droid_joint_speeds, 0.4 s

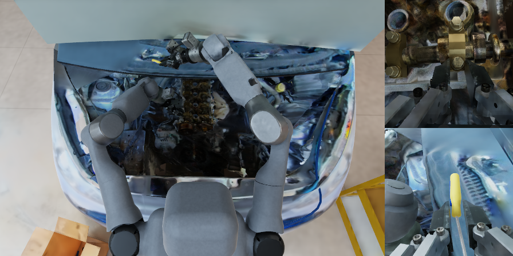R joints -118 -85 80 42 103 -22 -50, 705 159 1183, 30 74 -60, 95 -27 14, 17. L joints 130 72 -66 -59 -78 -7 54, 633 67 860, 6 -53 -84, -99 8 -12, 16. Camera -32 22 1986, 46 0 -89, 1 -100 1

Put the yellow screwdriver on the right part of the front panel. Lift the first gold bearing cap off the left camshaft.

[0.35, 0.72, -0.07, 0.88, -0.14, 0.14, 0.03, 1.00, -0.22, -0.07, -0.02, -0.17, -0.05, 0.12, 0.07, 1.00]
